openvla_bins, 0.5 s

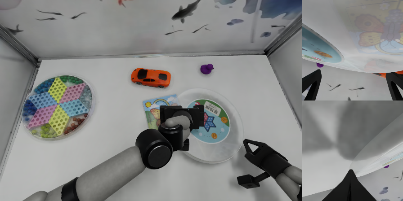R 332 145 481, -10 -33 94, -82 -51 -27, 0. L 107 31 500, 17 -28 94, -98 2 19, 90. Camera 551, 1 -39 -92

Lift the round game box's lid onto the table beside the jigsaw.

145 131 132 129 130 131 0 147 128 132 128 130 132 253
